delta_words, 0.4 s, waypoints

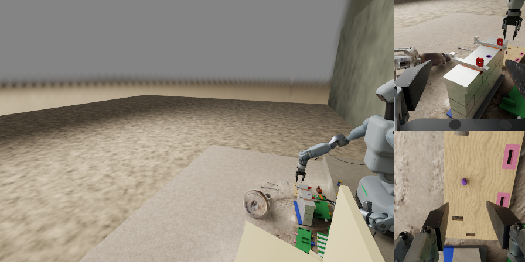R 1066 1083 1833, -1 100 1, 96 1 -29, 44. L 983 879 1240, -29 16 94, 96 6 29, 81. Camera 1219, 0 28 96, 100 0 0

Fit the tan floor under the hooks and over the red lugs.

R right 1 down 24 away 11 tipnear 1 cw 6 tipright 1 open 1 L right 0 close 1
